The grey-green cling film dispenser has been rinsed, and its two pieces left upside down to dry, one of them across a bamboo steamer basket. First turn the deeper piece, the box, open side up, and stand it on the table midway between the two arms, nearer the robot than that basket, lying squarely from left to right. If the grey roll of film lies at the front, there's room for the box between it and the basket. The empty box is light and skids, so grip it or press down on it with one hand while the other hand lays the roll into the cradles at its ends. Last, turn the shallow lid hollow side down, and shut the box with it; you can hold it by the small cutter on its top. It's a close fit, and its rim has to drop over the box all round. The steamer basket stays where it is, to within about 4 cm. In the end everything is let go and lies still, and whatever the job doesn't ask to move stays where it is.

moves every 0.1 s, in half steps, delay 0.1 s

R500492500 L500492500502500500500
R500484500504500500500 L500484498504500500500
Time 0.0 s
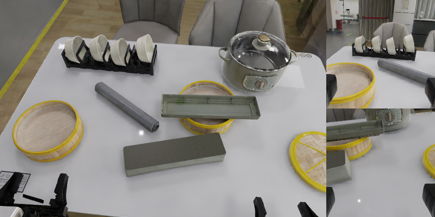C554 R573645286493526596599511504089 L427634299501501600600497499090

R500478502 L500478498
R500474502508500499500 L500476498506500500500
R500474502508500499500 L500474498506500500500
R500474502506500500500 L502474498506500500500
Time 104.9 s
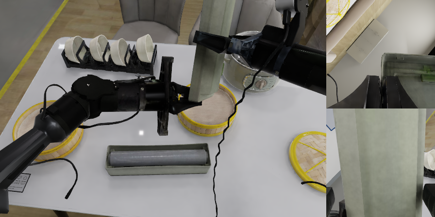C554 R526568343423512563559552562090 L520596325596524514511422562002

R498498496 L502492494
R498498496 L504492494
R500498496 L504492494
R500498496 L502492494
R500498496 L502492494
R500498496 L502492494
R498498496 L502492494
R498498496 L502492494
R498498496 L502494494
L502494494
L502496496
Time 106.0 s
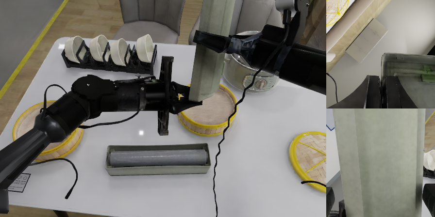C554 R526568343423512563559552562090 L520595325596524514510422562002

L502496496
L502496496
R496500496 L502496496
R494498496 L502498496
R492498497 L502496496
R492498497 L502496496
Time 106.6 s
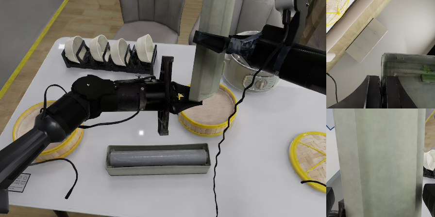C554 R526568343424513563560551562090 L520595325596523514510422562002

R492498497 L502498496
R492498497 L502498496
R492498497498498502460 L502498494
R494498496498498502460 L502498494
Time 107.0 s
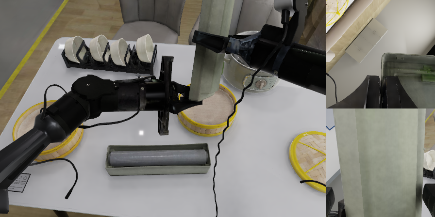C554 R526568343424513564560551561076 L520595325596523514510422562002

R494498496500496502460 L502498494
R494498496500496502460 L502498494
R494498496500496502460 L502498494
R494498496500496502460 L502498494
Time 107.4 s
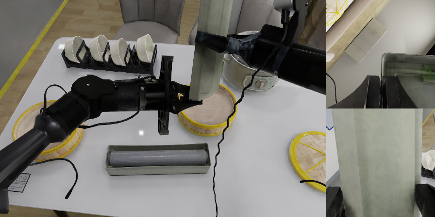C554 R526568343424513564560551561073 L520595325596523514510422562001

R494498494 L502498494
R494498496 L502500494
R494498496 L502500494
R494498496 L502498496
R494498496 L502498494
R494498496 L502498494
R494498496 L502500496
R494498496 L502500494
R496500496 L502500494
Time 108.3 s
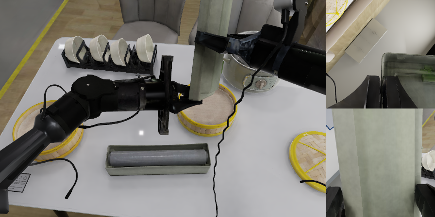C554 R526567343424513563560551562073 L520595325596523514510422562001

R496500496 L502500494
R496500496 L502500494
R496500496 L502500494
R496500496 L502500494
R496500498 L502500496
R496500496 L502500496
R496500498 L502500496
R496500498 L502500496
R496500496 L502500496498502500537
R496500496 L502500496498502500537
L498502502498500500526
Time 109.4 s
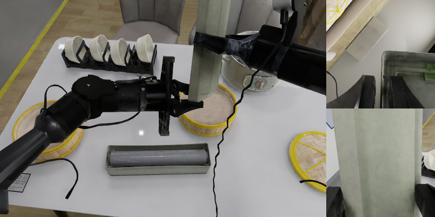C554 R525568342422513562558551563073 L521595323597523512511422561030

R502498504 L495502508498498500507
R502498504 L495502510
R502498504 L495502510
R502498504 L495502510
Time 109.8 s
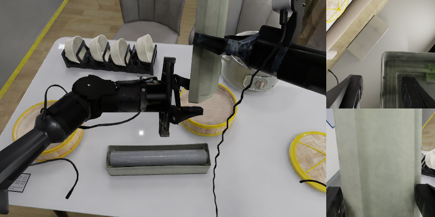C554 R525568342422513561558552563073 L521595323597523511511422561037

R504498504 L491500509
R504498504 L487500509
R504498504 L464496506
R504498504 L444492504
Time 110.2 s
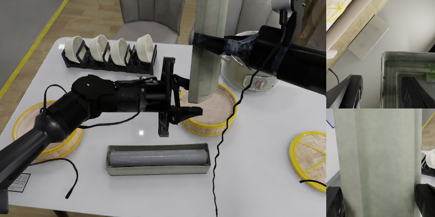C554 R524568342422513561558552563073 L520594322597522510512422561037

R504498506 L427502515500488506500
R506498506 L418516530503482510500
R506498506 L417538552503474518500
R506496504 L420552566503468522500
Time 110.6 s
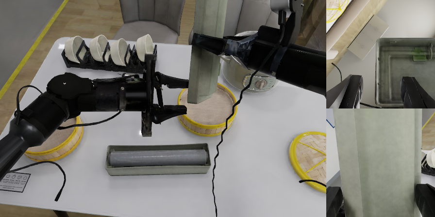C554 R524568342422513561557552563073 L509591322596524514512420559037

R506496504 L430556567501468522500
R504498502502504498490 L428560567501466522500
R504500502502502496490 L422564567503464522500
R504502500502502494490 L414568568504464524500
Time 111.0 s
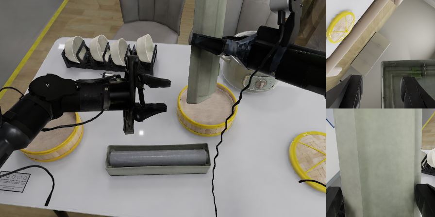C554 R524568342421513560557553563073 L500598327591533525514420558037

R506502502504502494490 L434554559503470518500
R498510496505498488490 L433554553501472518500
R491518491507494482490 L425560549501470520500
R487528485506490476490 L411568552502468524500
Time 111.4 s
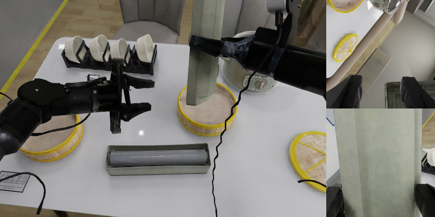C554 R522569341421515559558550564073 L491603332585540534515419557037

R491522489505494480490 L427558547501472520500
R491528489507492478490 L425560543501472520500
R491532489506490474490 L416564538501472522500
R487540487508488469490 L404572539502470524500
